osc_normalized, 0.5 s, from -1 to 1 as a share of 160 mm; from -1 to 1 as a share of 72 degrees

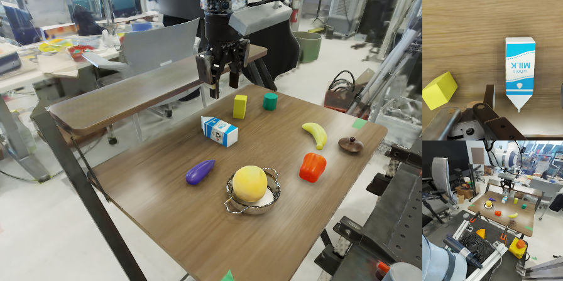R 690 51 138, 0 0 -100, -4 100 0, 61. Camera 302 469 402, 59 -57 -58, -70 -71 -1

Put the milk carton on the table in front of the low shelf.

[-0.004, 0.004, 0.003, 0.000, 0.000, 0.000, -0.40]
